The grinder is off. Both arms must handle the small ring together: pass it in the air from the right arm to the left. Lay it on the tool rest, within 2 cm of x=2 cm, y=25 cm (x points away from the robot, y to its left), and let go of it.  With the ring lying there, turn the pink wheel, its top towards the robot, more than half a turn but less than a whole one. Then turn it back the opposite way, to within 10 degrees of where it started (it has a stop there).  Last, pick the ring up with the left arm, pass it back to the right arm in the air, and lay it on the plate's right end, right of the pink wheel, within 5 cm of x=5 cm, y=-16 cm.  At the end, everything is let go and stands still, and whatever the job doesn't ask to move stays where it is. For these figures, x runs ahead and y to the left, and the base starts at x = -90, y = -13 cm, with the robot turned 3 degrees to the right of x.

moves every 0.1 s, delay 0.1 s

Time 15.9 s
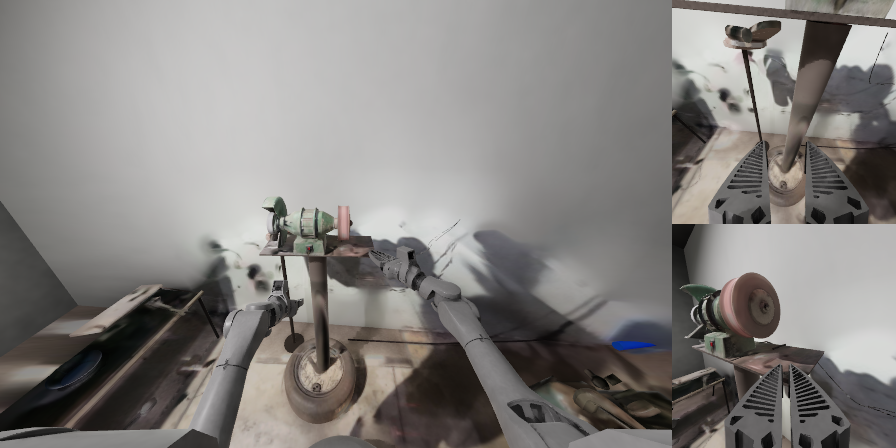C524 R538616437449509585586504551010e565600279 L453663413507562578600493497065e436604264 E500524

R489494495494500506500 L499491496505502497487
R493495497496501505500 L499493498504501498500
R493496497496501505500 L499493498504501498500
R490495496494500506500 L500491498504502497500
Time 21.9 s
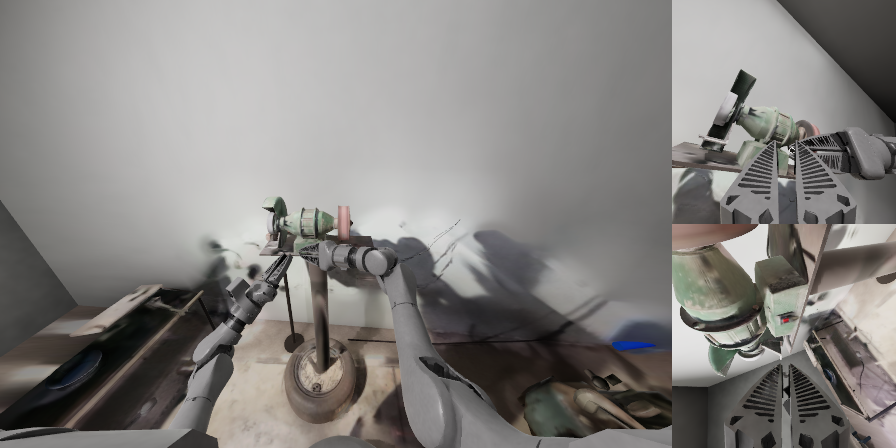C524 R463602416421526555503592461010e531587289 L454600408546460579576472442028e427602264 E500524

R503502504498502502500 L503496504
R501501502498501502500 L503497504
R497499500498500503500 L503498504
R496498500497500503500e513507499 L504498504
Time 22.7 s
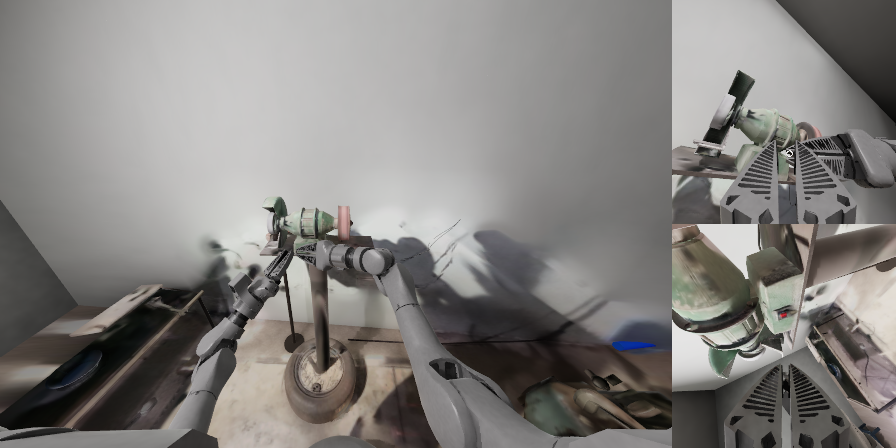C524 R461602416420525554498590456010e538591288 L456598411546460579576472442028e427602266 E500524

R497498501e512504501 L499497503
R499497502e513505501 L499498502
R507500505 L499498501
R503496503
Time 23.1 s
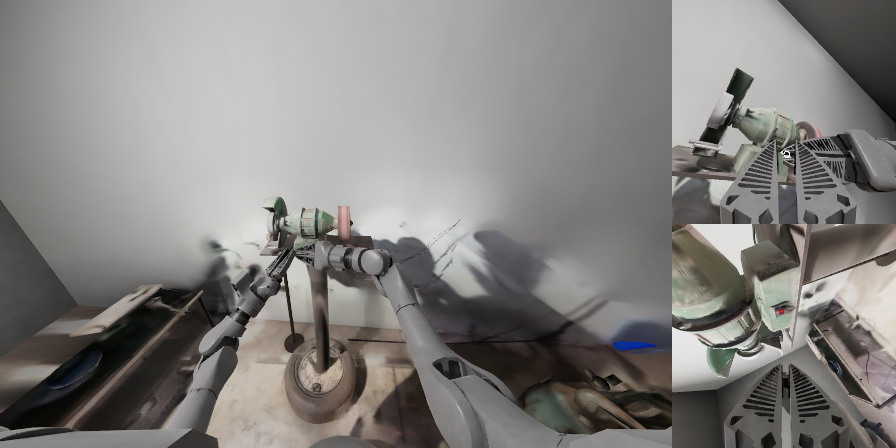C524 R459602415419524554496589454010e540592289 L456597412546460579576472442028e426601267 E500524

R501495502
R500496502
R500496502
R500497501
R500497501
R500497501
R500497501
R500497501
R500498501
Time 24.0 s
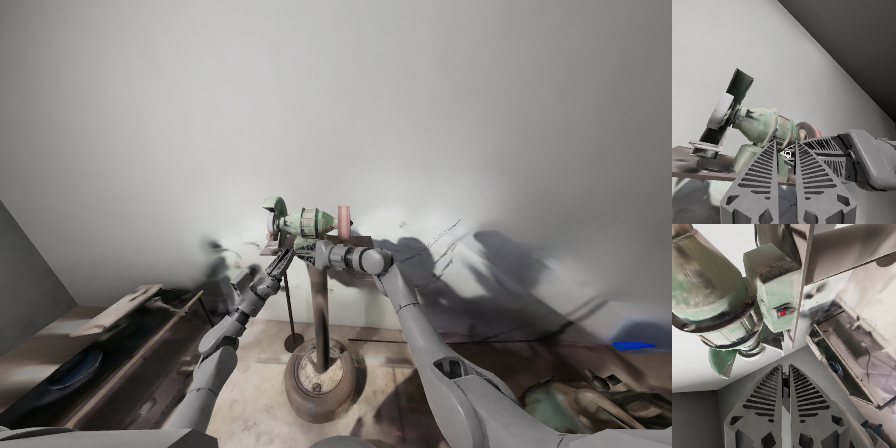C524 R460601416419524554496589454010e541592289 L456597412546460579576472442028e426601267 E500524

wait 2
L502500499
L504500499
L505500498
L504501497
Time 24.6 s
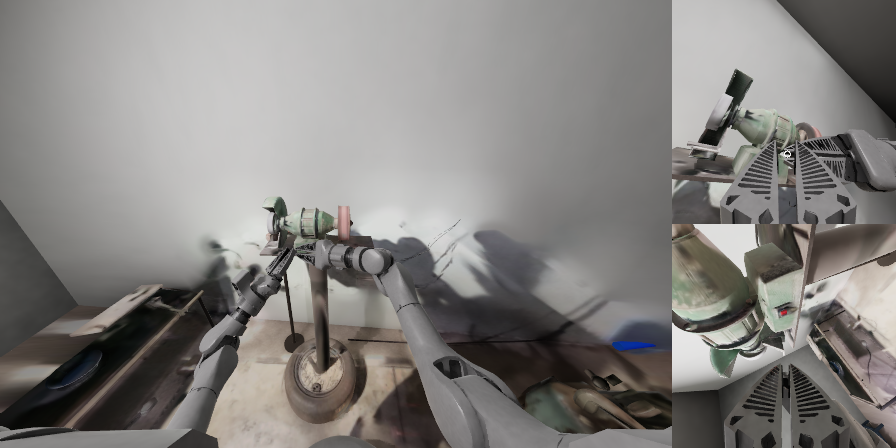C524 R460601416419524554496589454010e541592289 L456596412546459579576472442028e426601267 E500524

L504503499
L505504501
L504504501
L504502502
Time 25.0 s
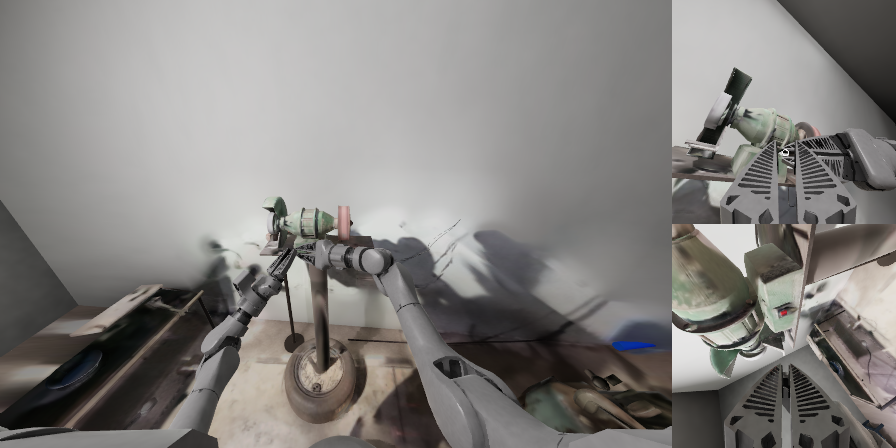C524 R460601416419524554496589454010e541592289 L457597412546460579576472442028e427602266 E500524

L505503503
L505503503
L504502502
L504502501
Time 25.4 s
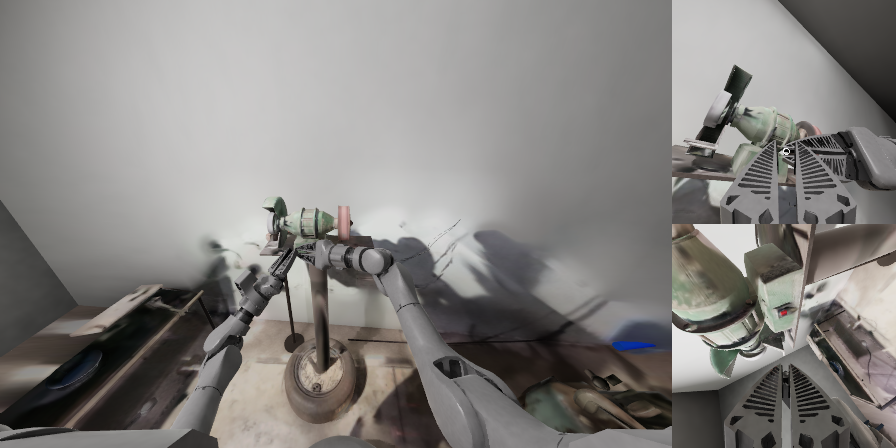C524 R460601416419524554496589454010e541592289 L458598413545460579576472442028e427601268 E500524

L505502500
L505502500
L504501500
L504501500
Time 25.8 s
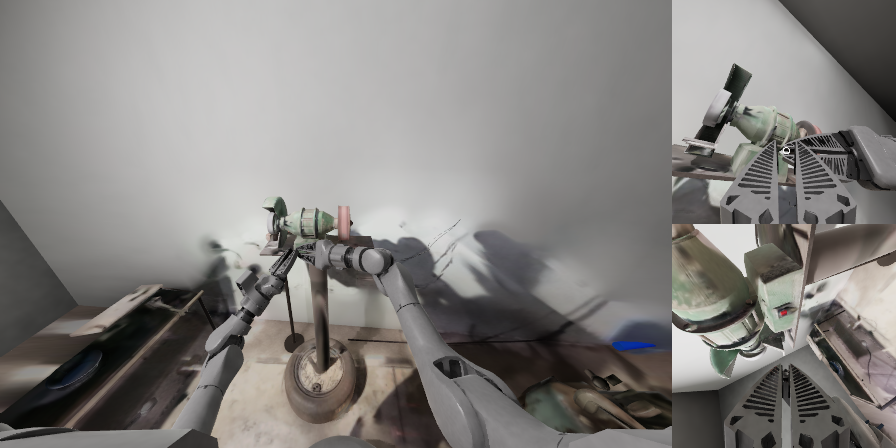C524 R460601416419524554496589454010e541592289 L459598414545460579577472442028e427601269 E500524

L504502500
L504502500
L504501500
L504501500
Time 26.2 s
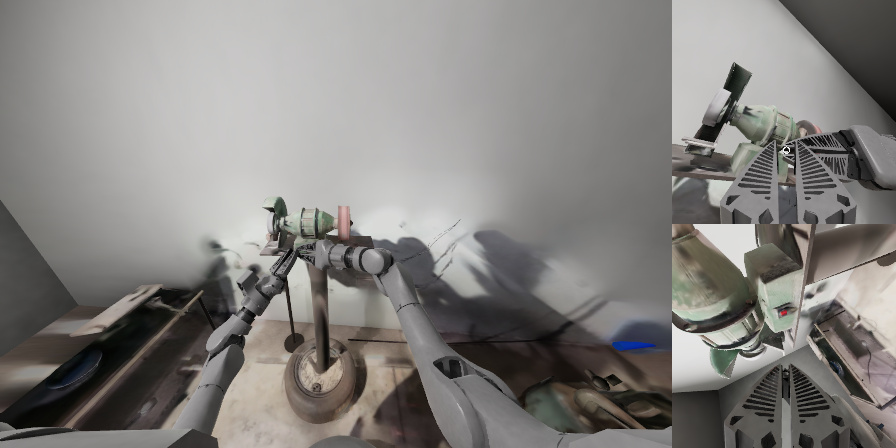C524 R460601416419524554496589454010e541592289 L459598414545460579577472442028e428601269 E500524

L504502500
L504502500
L504502500
L505502500
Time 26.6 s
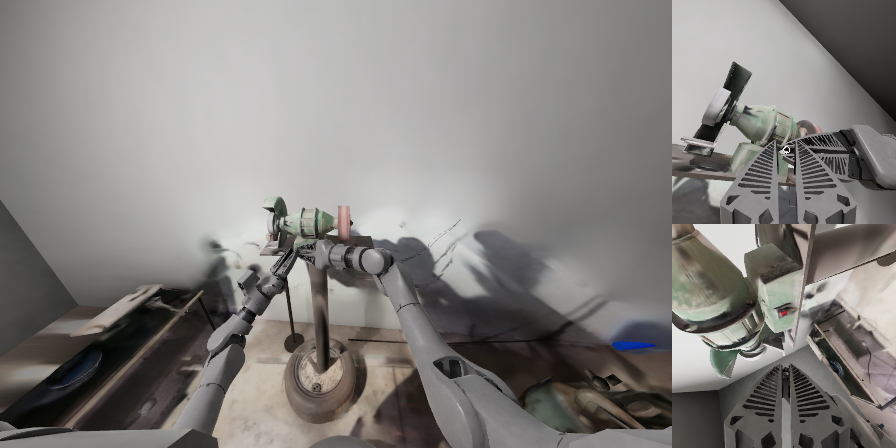C524 R460601416419524554496589454010e541592289 L459598414545460579577472442028e428601270 E500524

L505502500
L500500500
L500500500500500500500
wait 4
L502501499500500500480
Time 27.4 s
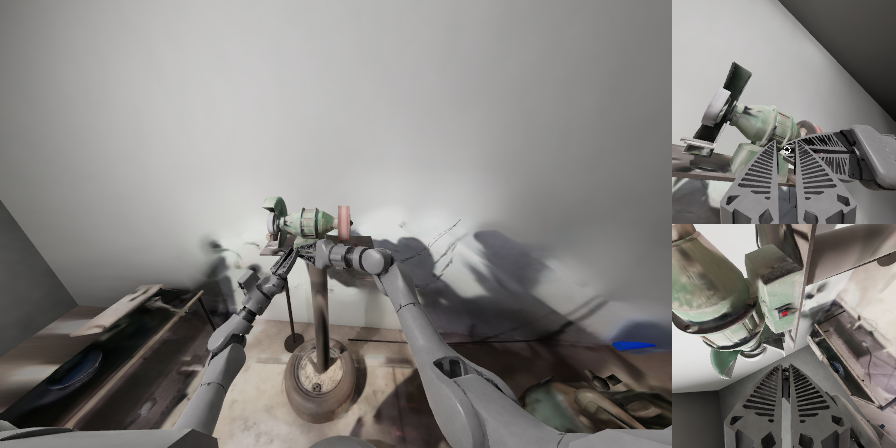C524 R460601416419524554495589454010e541592289 L459598415545459579577472442028e428601270 E500524

L502501498500500500480
L502501499500500500493
hold
hold
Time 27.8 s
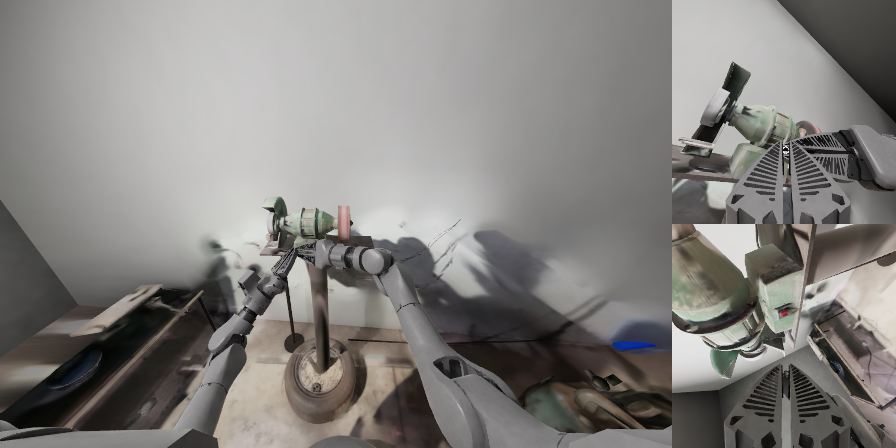C524 R460601416419524554495589454010e541592289 L460598415545459579577472442009e428601270 E500524

hold
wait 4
R500500499499500500516
R500500499499500500516
R501499501500500500510
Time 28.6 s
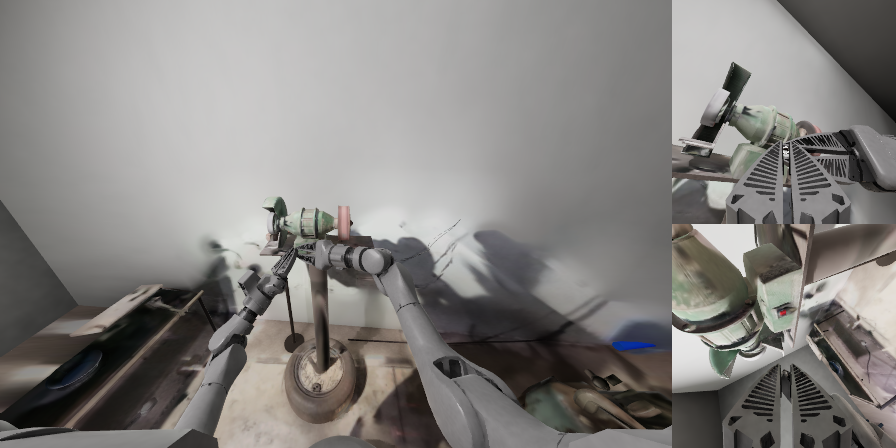C524 R460601416419524554496589454019e541592289 L460598415545459579577472442009e428601270 E500524

R502499502
R501499502
R501499501
R501498501
R506499501503500498500 L495498496
R511499501506500495500 L492496492
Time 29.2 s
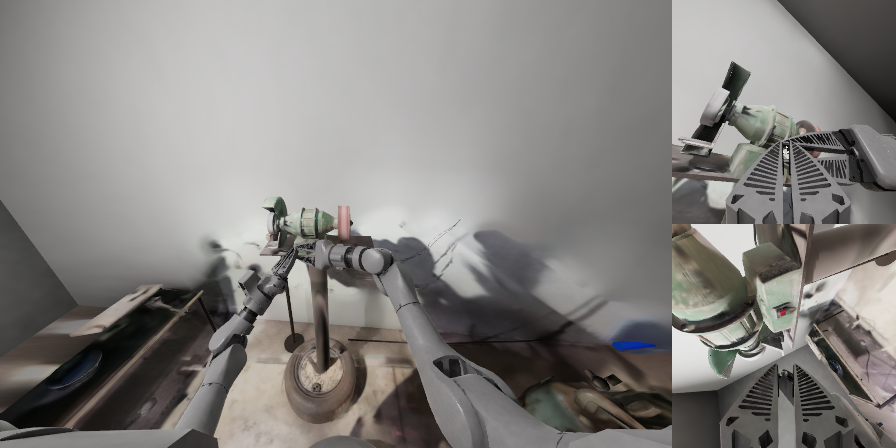C524 R459601416419525554496588454024e541592289 L460598415545459579577472442009e428601270 E500524

R509500501505500496500 L493498494
R511501501505500495475 L494500498497500502500
R514501501507500493475e517505500 L492499500496499503500
R516500501508499492493e520506500 L493500499495500504500
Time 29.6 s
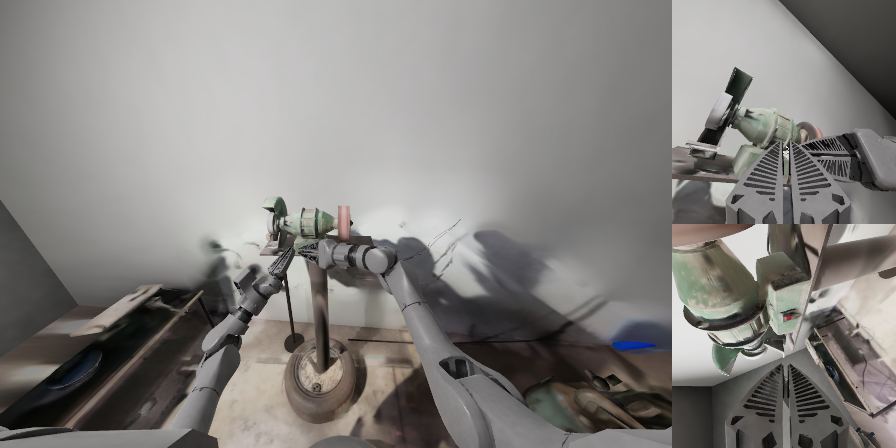C524 R463600416420525555503592461003e544593289 L457597413545461580578472443009e426602266 E500524

R516501503506500494500 L495502499496500503500
R514497503507500494500 L495502501496500503500
R514496502508500492500 L494502502495499503500
R516496502508499492500 L493501502495499504500
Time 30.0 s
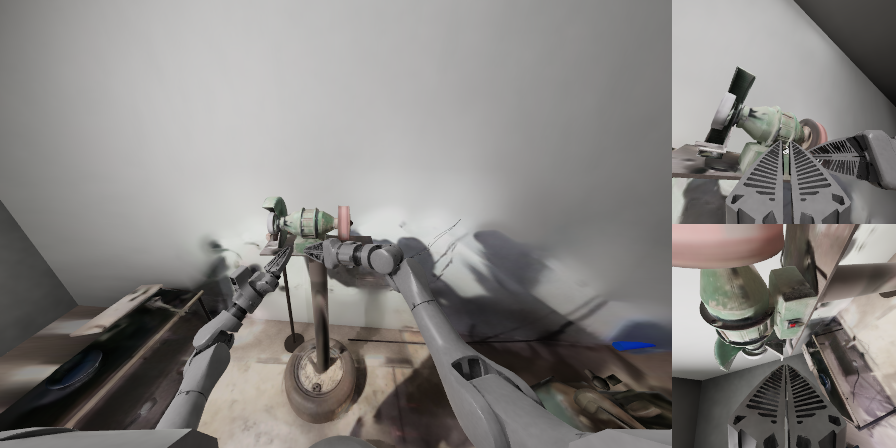C524 R469600416422527557512595470000e550594289 L454597414546468583579473445009e423601262 E500524

R512498502506499494500 L496501501496500504500
R513497503507500493500 L495501502496500504500
R514494503508499492500 L494502503495499504500
R515494502509499492500 L494502503495499504500
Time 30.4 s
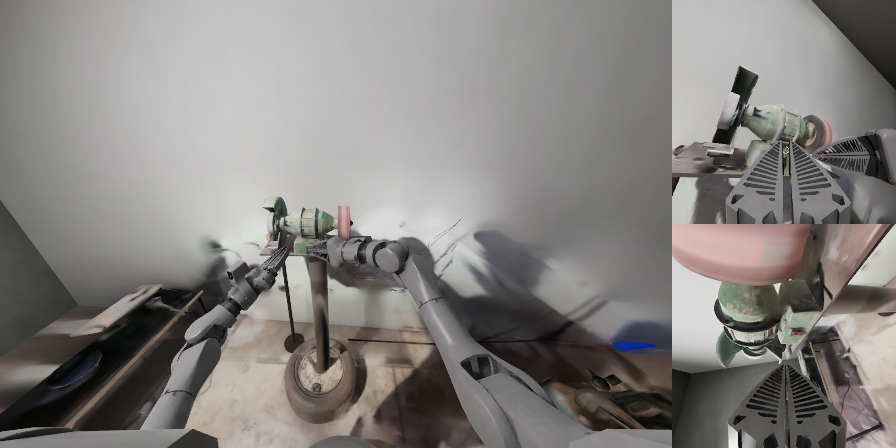C524 R474599417424530558521595479000e554595290 L452597415546475585581474448009e420600259 E500524

R513495503507500494500 L496501502496500503500
R512496502507499494500 L495501502496500504500
R514496502508499492500 L494501503495499504500
R515494503509499492500 L494501503494499505500
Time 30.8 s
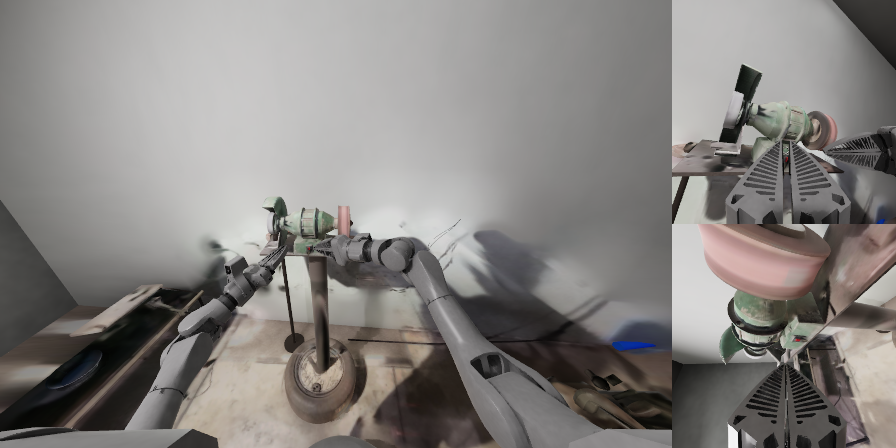C524 R479597417426531560530595489000e558595290 L450597416546483587583475451009e416599257 E500524

R512494503507500494500 L496502502495500504500
R512496502507500493500 L496502502496500504500
R513495502508499492500 L495502503495499504500
R515495502508499492500 L494501503495499504500
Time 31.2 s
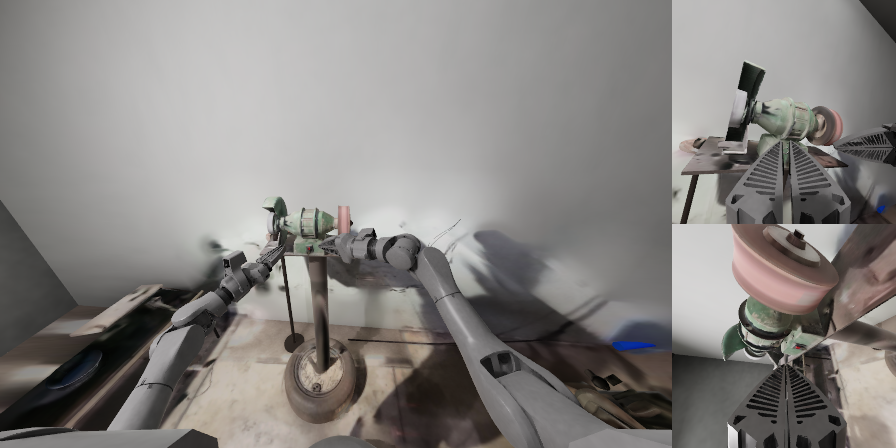C524 R483595418428531562539592499000e563595290 L447597418546491588585476453009e413597256 E500524

R513495502507499494500 L495501502496500503500
R512495502507499494500 L495501503496499504500
R514495503508499492500 L494499504495499504500
R515493503509499492500 L494499504495500504500
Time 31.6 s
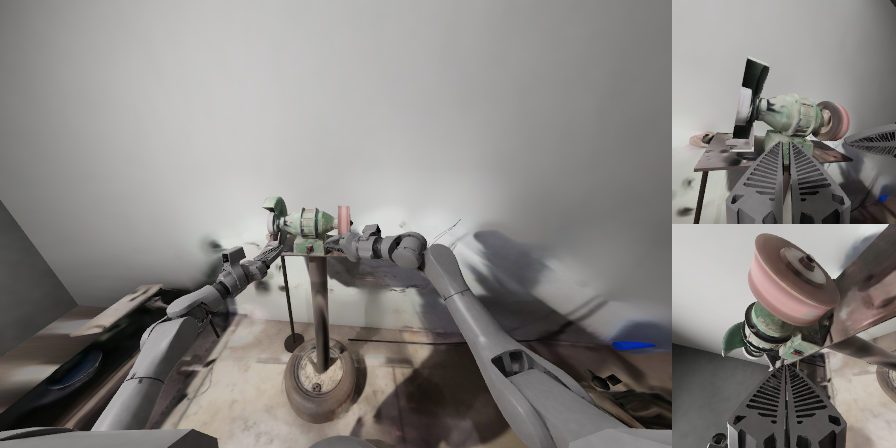C524 R488594418430532564546588507000e567595290 L445598419545498589587478456009e410596256 E500524

R512494502507500494500 L496498503496500504500
R512495502506500493500 L496497503496499503500
R514496502507499492500 L495498504495499504500
R515494502509499492500 L495498504495499504500
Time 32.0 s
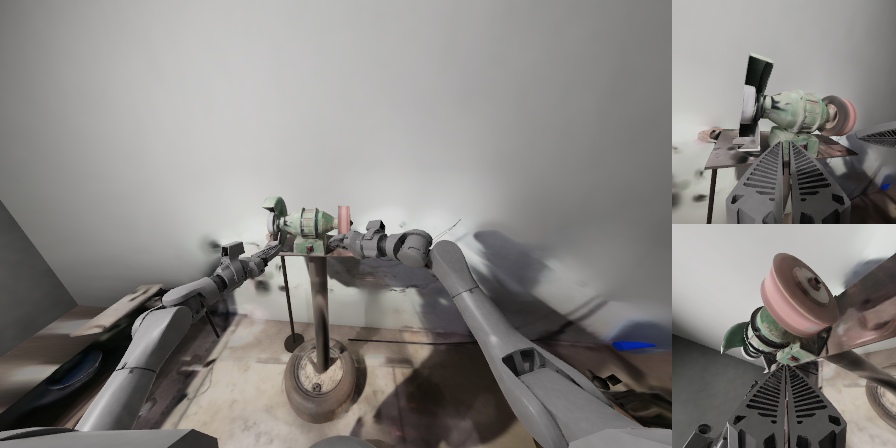C524 R493592419433532567556581517000e572594290 L443598420544508590589480459009e407594258 E500524

R512495502507499494500 L496496503497500503500
R512497501506499494500 L496497503497500503500
R514497502508499492500 L495498504495499504500
R515494502509499492500 L494497504495499504500
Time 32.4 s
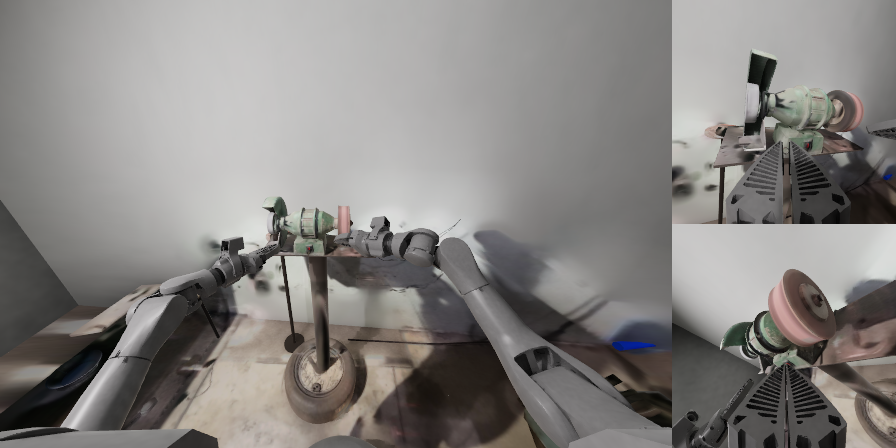C524 R498590420435531569563573526000e577593290 L440599422542515590590482461009e404591260 E500524

R512496501507499494500 L496496503496500503500
R512497501506499493500 L496497503496500503500
R513497501507499492500 L495497504496500504500
R514495502509499492500 L495497504495499504500
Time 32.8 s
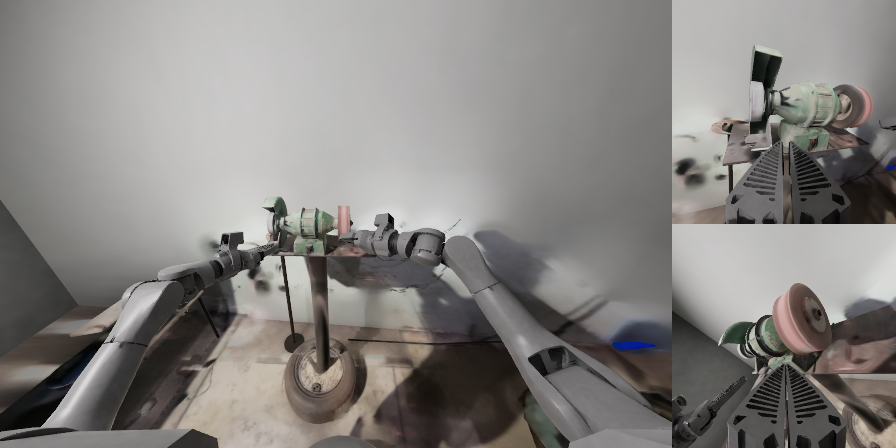C524 R503589421437531571569564534000e581592290 L437599423540523589592485463009e402588263 E500524

R512495501507500494500 L498498503496500503500
R513496501506500494500 L499498503496500503500
R514495502508499493500 L497499503495500504500
R516495503509499492500 L496498504495500504500
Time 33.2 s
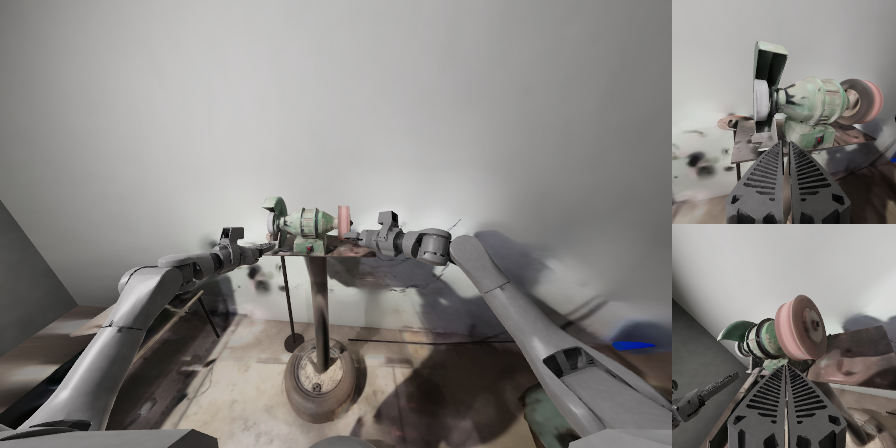C524 R507587421438530573573555540000e586591289 L435599424537530588593487465009e400586266 E500524

R512496502506500494500 L497497503497500503500
R511496503506500494500 L496498503496499503500
R512495505508499493500 L496500503495499504500
R514493507509499492500 L496497504495500504500
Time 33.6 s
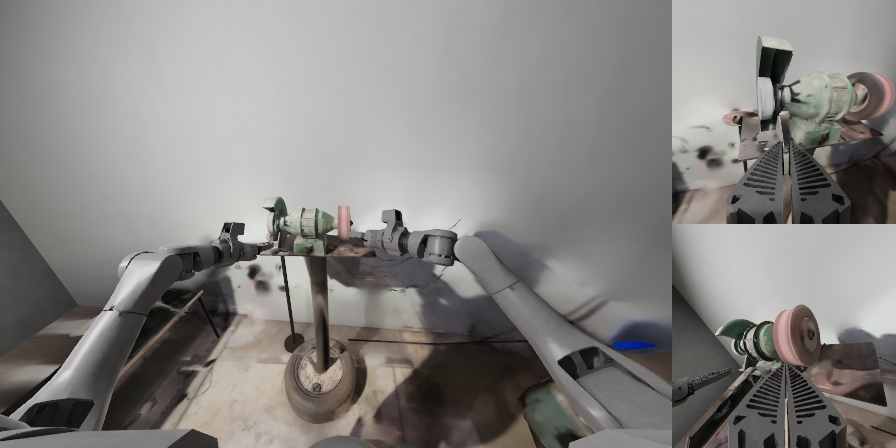C524 R513585422440528575578542546000e591590287 L433599426534538586594490467009e397582271 E500524

R511494505507500494500 L497497503496500503500
R507493508506500495500 L496498503497499503500
R505494512507499495500 L497499503496499503500
R507492515508499494500 L496499503496500503500
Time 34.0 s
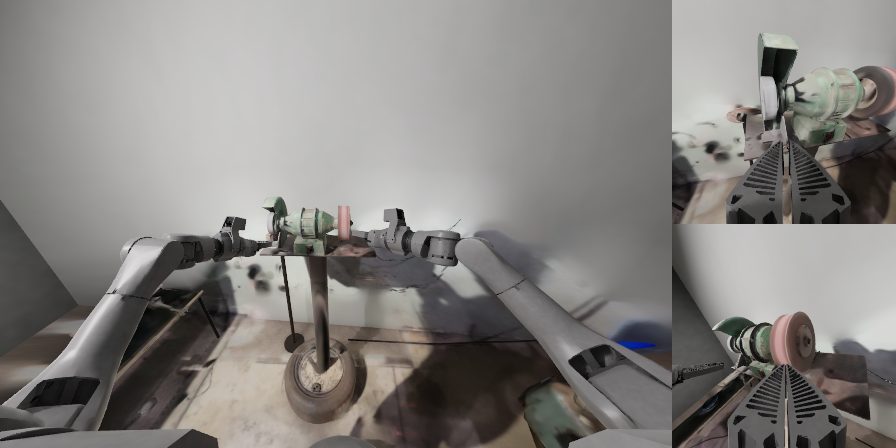C524 R516584425442527577581531551000e594588287 L431599427531545584595493469009e396578276 E500524

R508491516507500494500 L495498503496500503500
R506492512505500495500 L497499502497500502500
R504492513505500496500 L498499503498500502500
R503493515506500496500 L498501503498500502500
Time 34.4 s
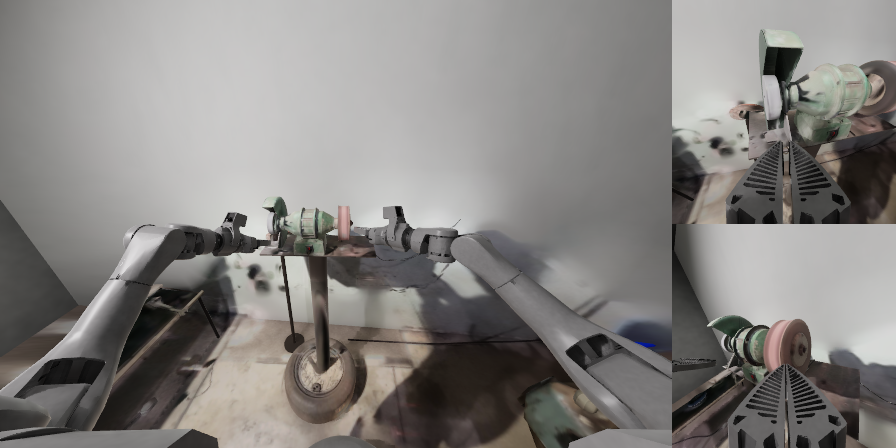C524 R518583430443525578582521553000e595586289 L429598428529549582595495469009e395575280 E500524

R503492516506499496500 L497501504497499502500
R503491516506499496500 L497501504497499502500e494487507
R504491517506500496500 L498500504498499502500e493485506
R503492516506500496500 L495499504498499502500
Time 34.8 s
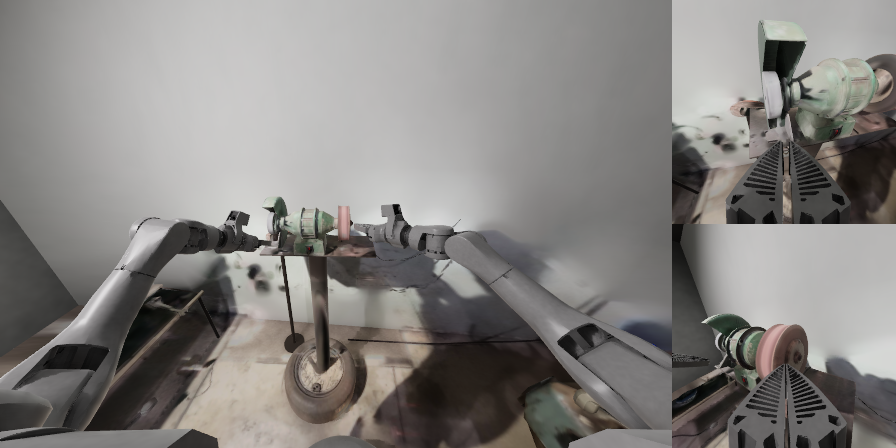C524 R519582435443524579582512555000e595584292 L429600430527553580595496470009e394572283 E500524

R502492510504500497500 L498497503
R501492511504500497500 L499499503499500501500
R501494514504499496500e493498508 L500502503498500502500
R501492516505499496500 L499502503
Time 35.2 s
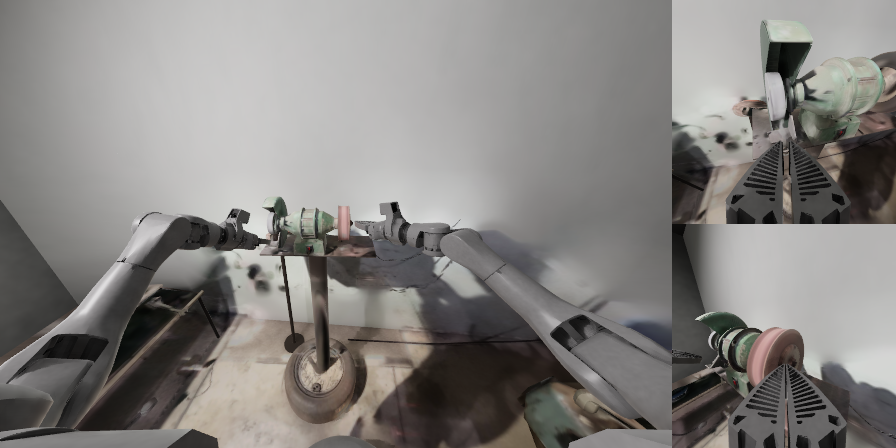C524 R519581439444523580583506556000e594583294 L428599431526554580596497471009e393569285 E500524

R501491515505500497500 L497500504498500502500e495487506
R500493513505500497500 L498502504e495485506
R501493512505499497500 L496497505499499502500
R501493512504499497500 L498498504
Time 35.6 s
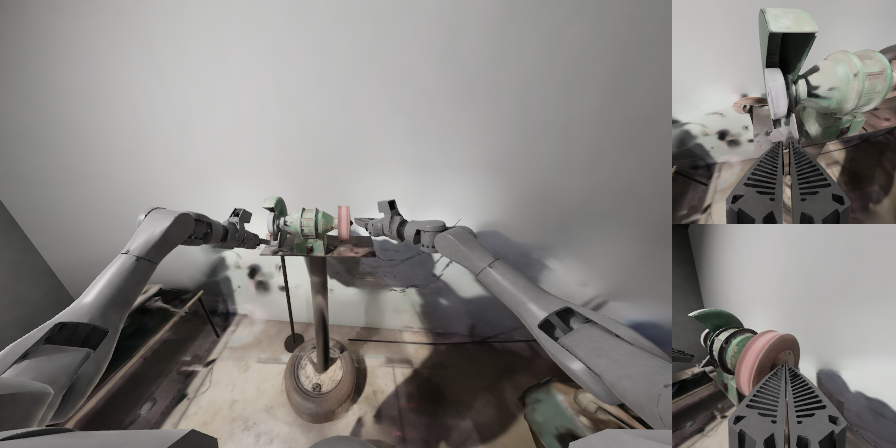C524 R520580445445521581582498557000e592582298 L427601433524558578596499471009e392565288 E500524

R501493508503500498500
R498494506 L502501502
R497496507503500499500 L503502503e497490503
R497496508503499498500 L503502505e496489503
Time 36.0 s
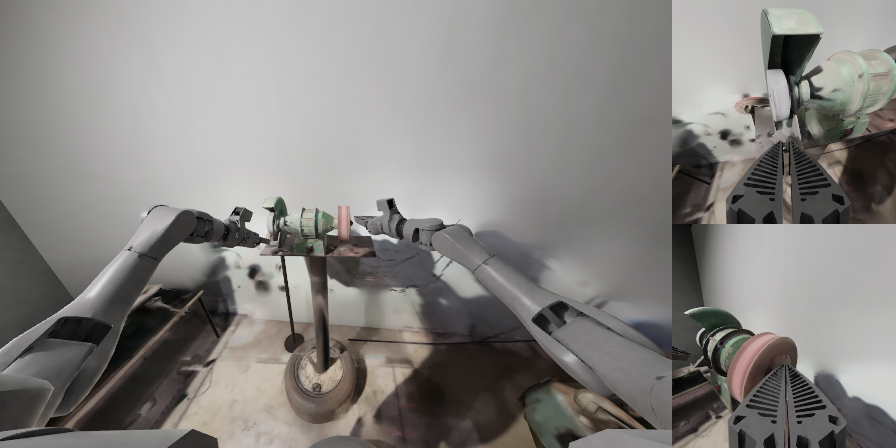C524 R520579449445520581582494557000e591581300 L427601434523559578596500472009e392564289 E500524

R497496507 L498499506
R499495507 L500499505
R498495506502500499500 L502500504
R498496506503500499500 L502500503
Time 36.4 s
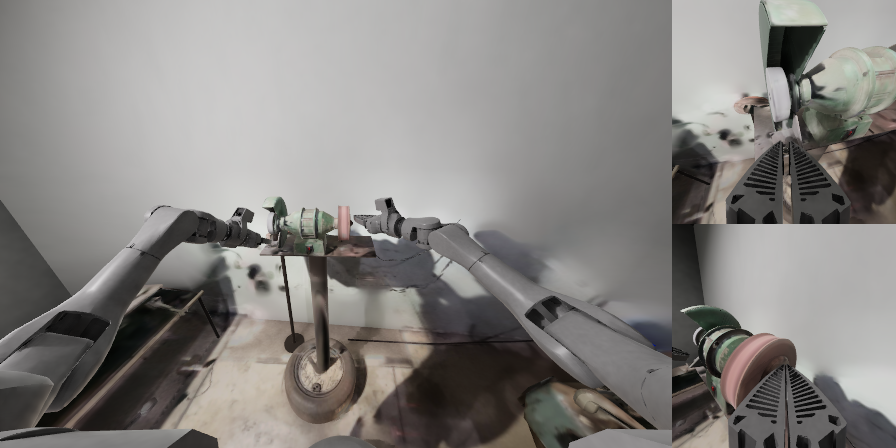C524 R519579451445520581582492557000e589580302 L427602435523559578596500472009e392561290 E500524

R498496505 L503500503
R498497505502500499500 L503500504e498492503
R498496505 L503500504e497491503
R498496505502499499500 L498497504
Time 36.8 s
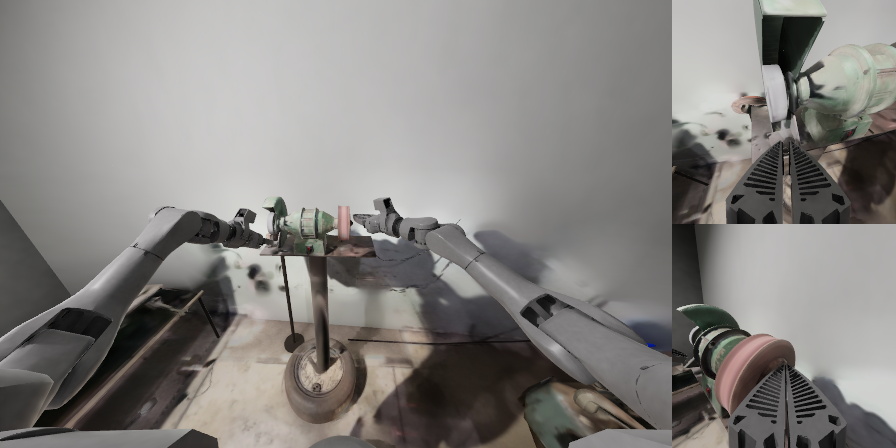C524 R519579453445519582582491557000e588579303 L428603437523559578596500472009e392560291 E500524

R498496505 L500498503
R498496505502500498500 L502500503
R497496505 L503500503
R498496505 L503500504
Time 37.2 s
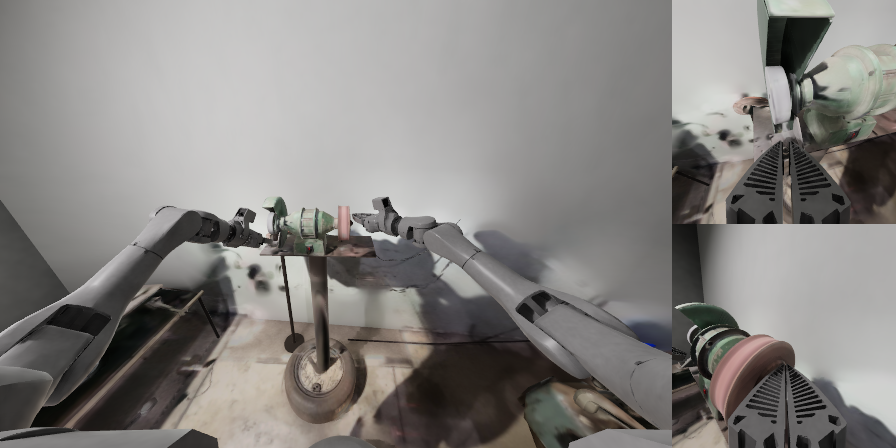C524 R518579455445519581581489557000e587579304 L428603438523559578596500472009e391559292 E500524

R499496505502500499500 L502500504
R499496503 L502499502e499494502
R499497501 L502499501e498494502
R499497501 L499497501
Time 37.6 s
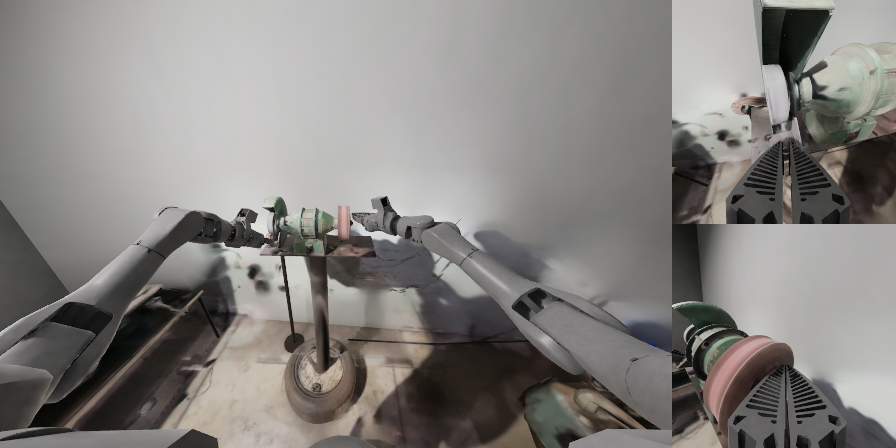C524 R518579456446518582581487557000e586578305 L429604439523559578596500472009e392558292 E500524

R499497500 L501498501
R499497500
R499497500
R499497500
R499497500
R499497500
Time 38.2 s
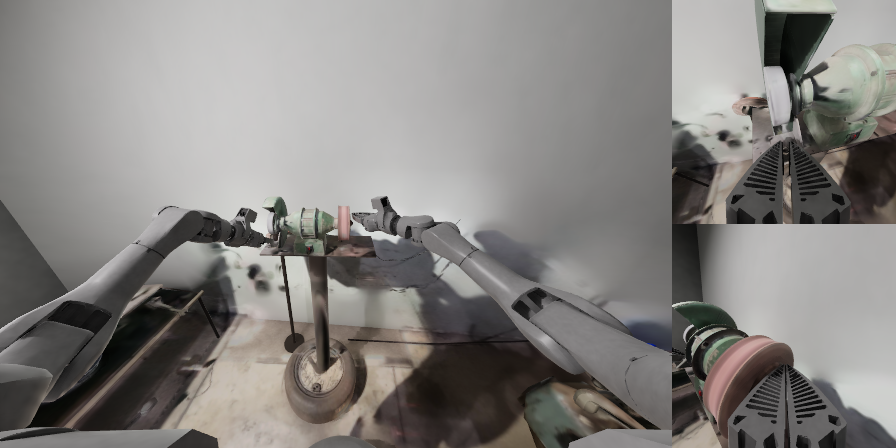C524 R518579456446518582581487557000e586578305 L428603439523558578596500472010e391558292 E500524

R499497500
hold
hold
hold
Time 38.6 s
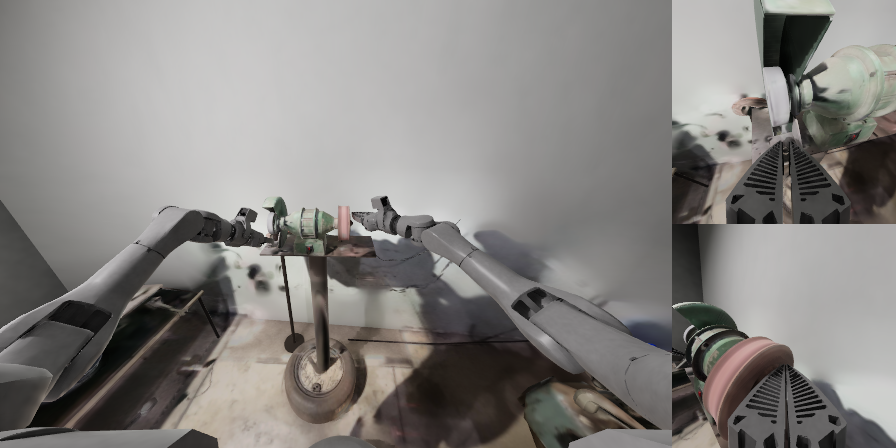C524 R518578457446518582581487557000e586578305 L429603439523558578596500472010e391558293 E500524

hold
L499503501
L499505503
L499504502
L500502501
L501502500
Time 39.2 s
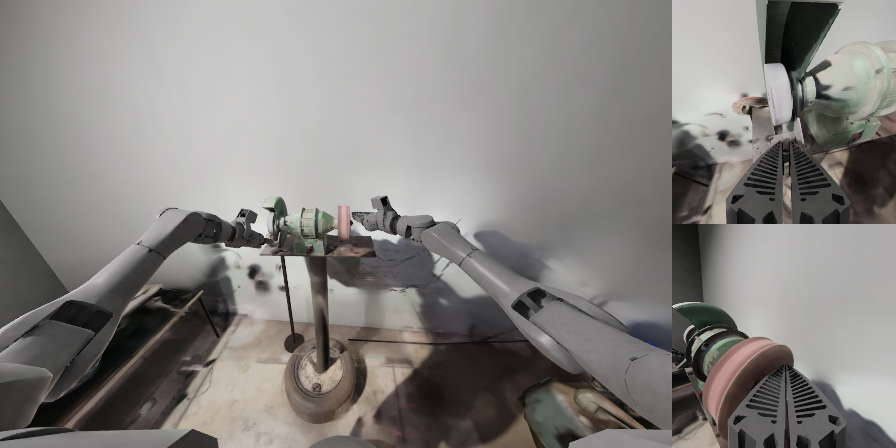C524 R518578457446518582581487557000e586578305 L428604440523558578596500472010e392558293 E500524

L501503500
L500503499499501500517
L500502499499501500517e499496501
L499500500500500501511
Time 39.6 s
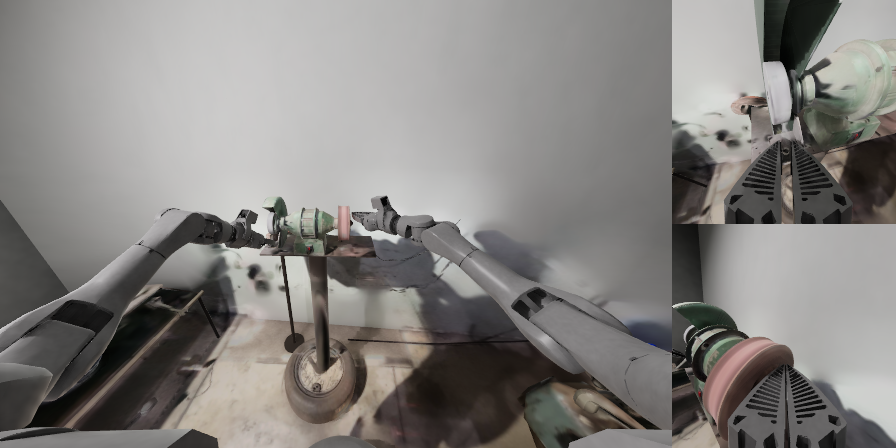C524 R518578457446518582581487557000e586578305 L428605440524559578596499471015e392558293 E500524

hold
hold
L502501499
L502501499
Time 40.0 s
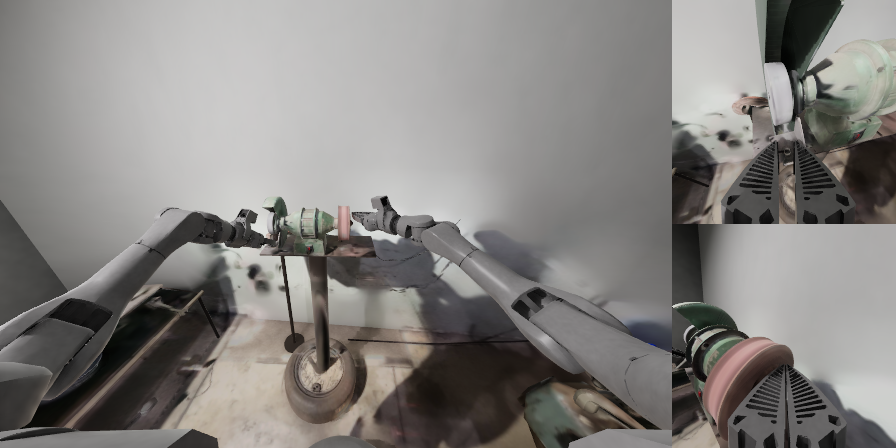C524 R518578457446518582581487557000e586578305 L428605440523559578596500472025e391557292 E500524

L500498495501500499500
L499496491503500499500
L497496491509500497500
L499499491514500496500
L500506490513501496500
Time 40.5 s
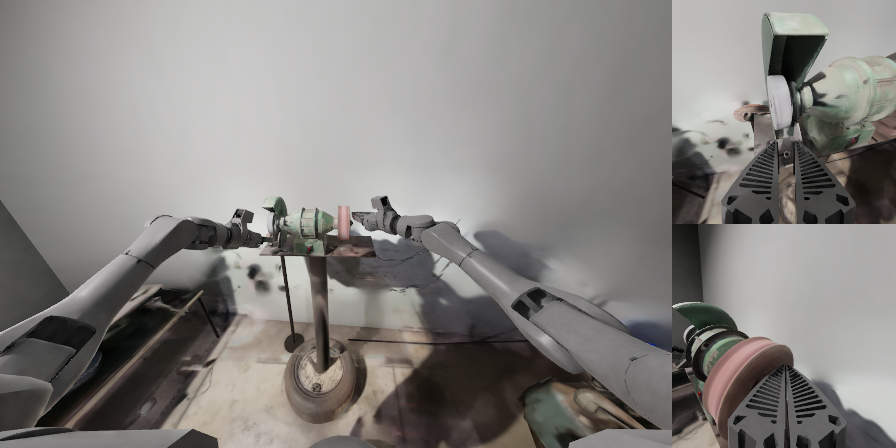C524 R518578457446518582581487557000e586578305 L427600439525549584596500472025e389561286 E500524

L500509490510501497500
L499505492510500497500
L501505494506500498500
L502505494506500498500
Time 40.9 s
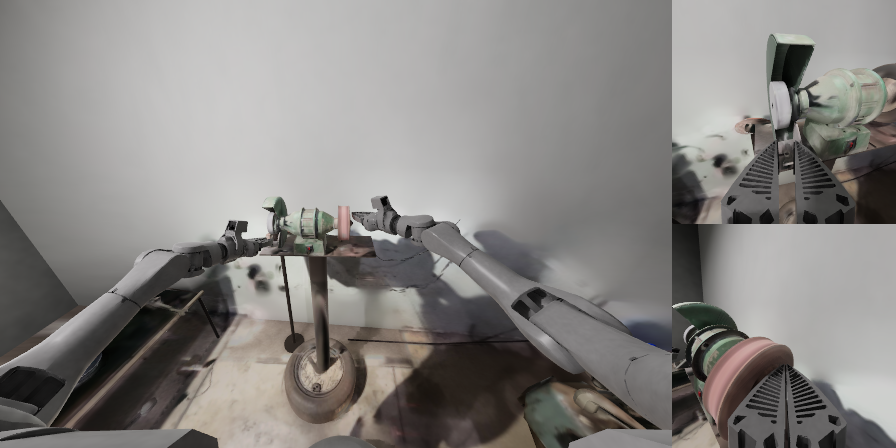C524 R518578457446518582581487557000e586578305 L427601436527534590596500472025e388568275 E500524

L500499496510500497500
L501501494512501496500
L499502493514500496500
L499500492516500495500
